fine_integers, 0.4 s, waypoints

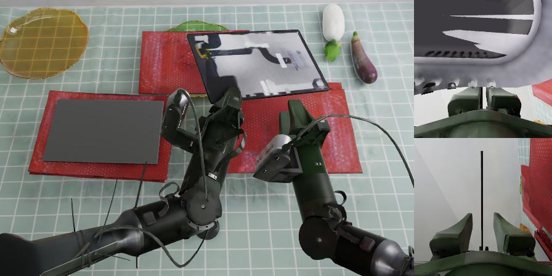R 322 -129 252, 99 15 -3, -7 27 -96, 32. L 338 -28 278, 95 -27 -14, -7 27 -96, 6. Camera -8 1 813, 45 2 -89, 1 -100 -2
32218,-12949,25161,-11034,12563,-8818,3169,33839,-2772,27834,-9385,16136,-11647,591

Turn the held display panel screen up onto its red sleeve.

36327,-12500,25067,-11029,12591,-8834,3062,33832,-2791,27823,-9382,16146,-11651,0
